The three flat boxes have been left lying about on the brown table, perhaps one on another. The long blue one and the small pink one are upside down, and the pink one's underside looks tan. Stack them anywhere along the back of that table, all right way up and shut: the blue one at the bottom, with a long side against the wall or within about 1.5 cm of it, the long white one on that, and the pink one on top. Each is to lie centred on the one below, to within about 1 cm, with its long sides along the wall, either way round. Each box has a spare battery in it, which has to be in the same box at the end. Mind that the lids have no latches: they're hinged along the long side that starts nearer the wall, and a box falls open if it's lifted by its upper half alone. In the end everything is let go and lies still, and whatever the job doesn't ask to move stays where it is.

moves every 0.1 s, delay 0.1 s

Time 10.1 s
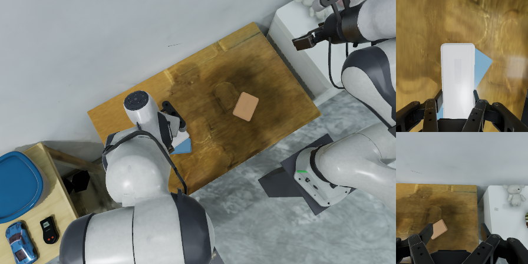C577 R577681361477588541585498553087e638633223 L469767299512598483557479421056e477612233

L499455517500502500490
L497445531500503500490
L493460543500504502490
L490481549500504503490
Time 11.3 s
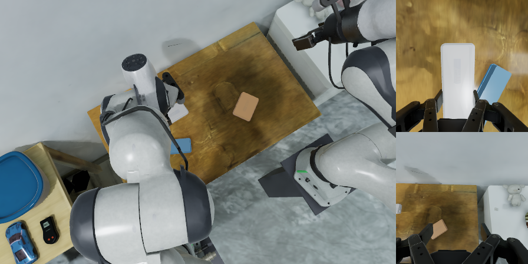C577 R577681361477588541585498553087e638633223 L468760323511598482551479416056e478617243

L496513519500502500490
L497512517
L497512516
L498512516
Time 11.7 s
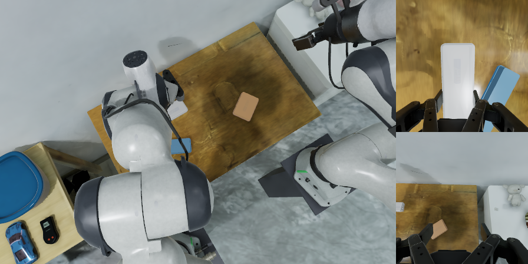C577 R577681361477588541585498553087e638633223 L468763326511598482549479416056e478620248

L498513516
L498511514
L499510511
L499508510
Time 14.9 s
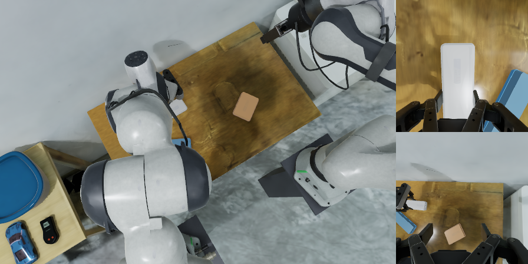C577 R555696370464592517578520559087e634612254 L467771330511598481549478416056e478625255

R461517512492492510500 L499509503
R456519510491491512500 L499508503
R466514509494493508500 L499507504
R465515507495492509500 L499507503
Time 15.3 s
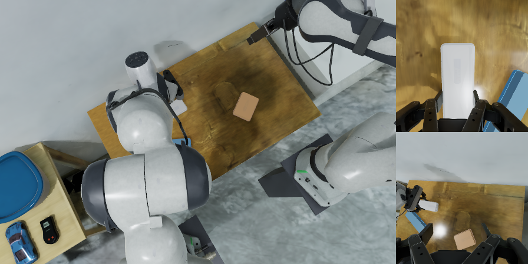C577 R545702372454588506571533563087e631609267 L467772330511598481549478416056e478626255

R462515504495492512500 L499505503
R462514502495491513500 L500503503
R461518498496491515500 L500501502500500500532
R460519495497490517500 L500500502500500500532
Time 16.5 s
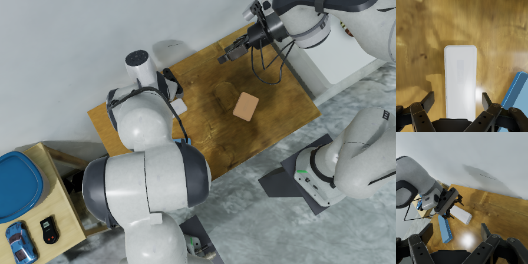C577 R518716362421559482529562573087e614606290 L467772333511598482549479415088e477626256

R477511474502492519500 L499457476499510501500
R482509478502494516500 L499466473499511502500
R484510476502494515500 L501478459499514503500
R484508475502494516500 L503488449499517503500
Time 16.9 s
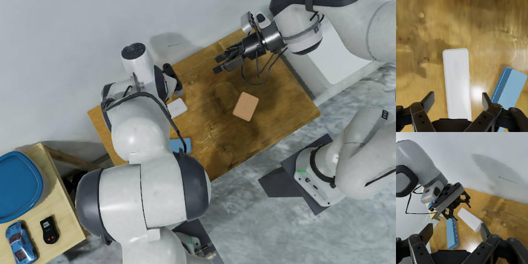C577 R512719355414545476513564576087e607607294 L467762332512598482543479412088e477622250

R485506475502494517500 L506495446498517503500
R486507474503495517500 L507497446500518503500
R488508476503495516500 L507496450501517503500
R489507478503496514500 L506495455501516503500
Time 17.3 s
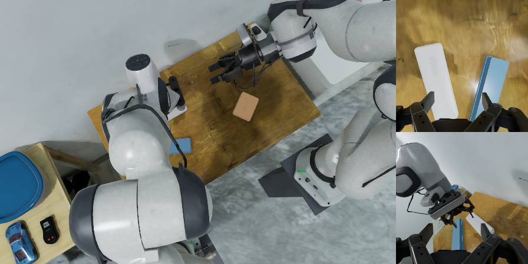C577 R507721347410531471497563578087e599609297 L469762319509597479529477407088e477617243

R491505481502497512500 L504494460501514503500
R493503488501499508500 L502493471501511503500
R493501489501499508500 L501493475501509503500
R494499489501499508500 L501494478501509504500
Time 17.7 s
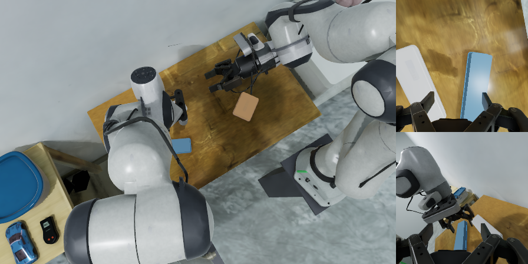C577 R505723342408523468487560579087e592611300 L471762310507597478518477404088e477614238

R494499489501499508500 L501495479501508504500
R495500490501500507500 L502495480501508503500
R496501491501500506500 L502495481501507503500
R496500491501500506500 L501495481501507503500
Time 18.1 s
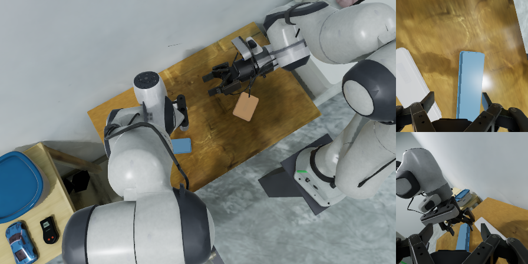C577 R504724339408518466482559579087e590612301 L471762307505597478513477403088e477613236

R496499492501500506500 L500495482502507503500
R497499493501501506500 L500495483502506503500
R498499496500501505500 L500494486501505503500
R499499498500501504500 L499494488501504503500
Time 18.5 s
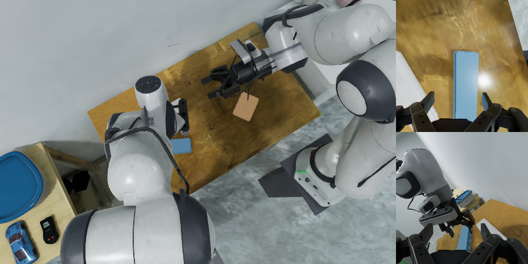C577 R503724337408515465479557580087e587613302 L472762304505597478509478403088e478612234

R499498499500502503500 L499494491501503503500
R499497501500502502500 L499494492501503503500
R499497501500502502500 L499495492501503503500
R500497500 L499495492501503503500
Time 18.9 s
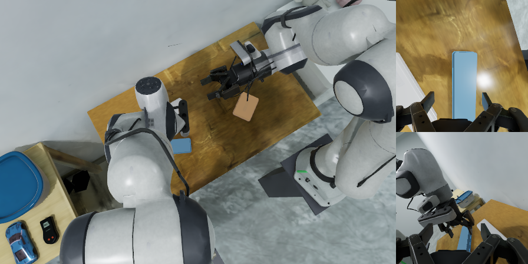C577 R503724336407514465478556580087e586613302 L472762303505597478508478403088e478612233

R501498499 L499495493501502503500
R501498499 L499496495
L499497497
R500498500 L498499499
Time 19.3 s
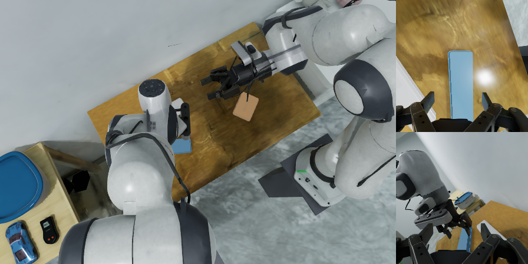C577 R503724336407513466478556580087e586613302 L472761301502598479505479402088e478611231

R499498500 L498501500
R499498500 L498502501
R500498500 L499502501
L500502502
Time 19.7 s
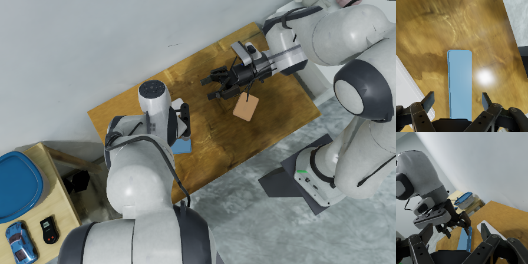C577 R503724336407513466478556580087e587613302 L472760301501598479506479402088e478610229

L500502502
L500502502
L500502502
L500502502
L500502502
L500502502
L499502502
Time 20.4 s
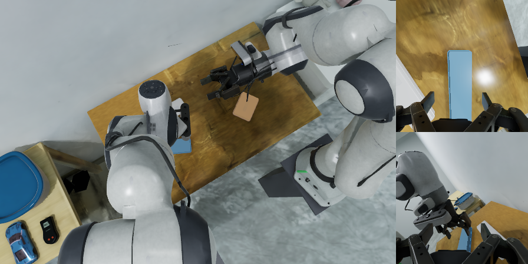C577 R502724336407512466478556580087e587613302 L472760301501598479506479402088e478610230

L499502502
L500501502
hold
hold
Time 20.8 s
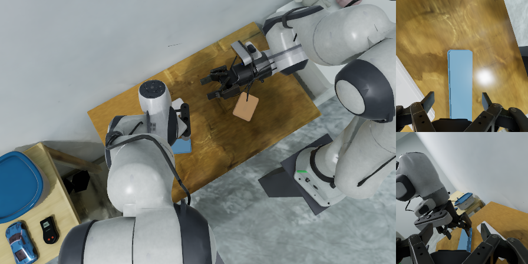C577 R502723337407512466478556580087e587613302 L472761301501598479506479402088e478611230

hold
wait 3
L501510496
L502519494
L502524493
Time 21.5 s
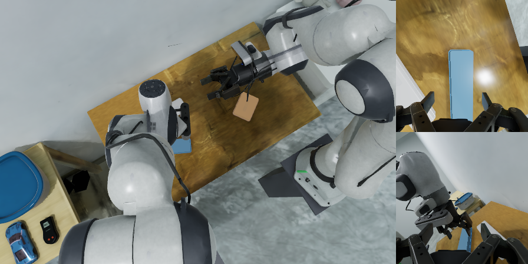C577 R503724336407512466478556580087e587613302 L472762301501598479506479402088e478611231

L503526492
L503524492
L504519493501499499500
L505515494
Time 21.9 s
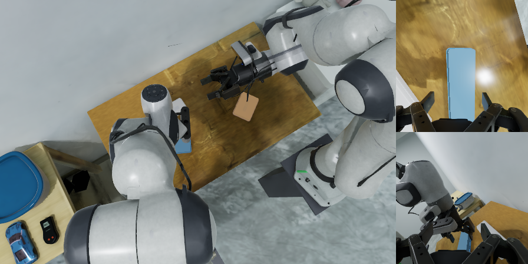C577 R503724336407513466479556580087e587613302 L471769300500598478506478403088e478613236

L505511494
L506508495
L506507495
L505508495
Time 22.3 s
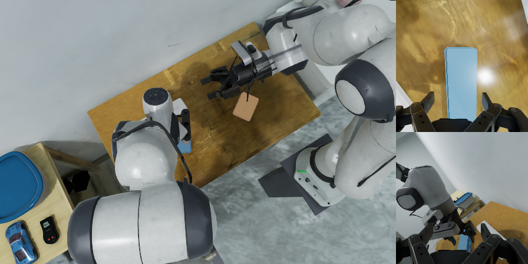C577 R503724337407513466479556580087e587613302 L471772300499598479506479402088e478615239

L505509494
L505507494
L505505495
L505502495500498498500
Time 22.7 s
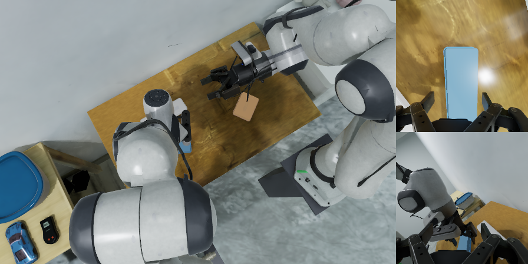C577 R503724336407513466478556580087e587613302 L471774299499598479506479402088e479615240

L505501496501498498500
L505500496501498498500
L505500496501498498500
L505500496501498498500
L504500497
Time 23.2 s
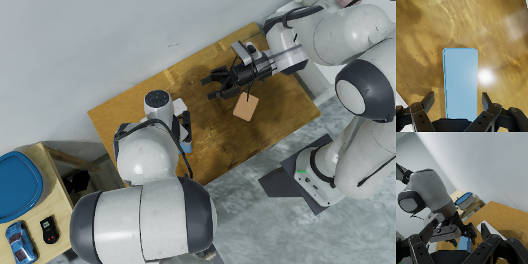C577 R503724336407513466478556580087e587613302 L472775299500598479506479402088e479615241

L502499498
L500498499
L499497500
L499497500
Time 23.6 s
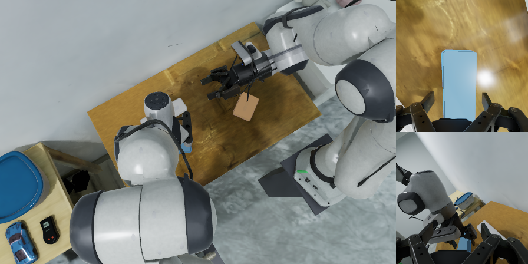C577 R503724336407513466478556580087e587613302 L473775298501598479508479403088e478615241

L500497500
L501497500
L501498499
L500498499
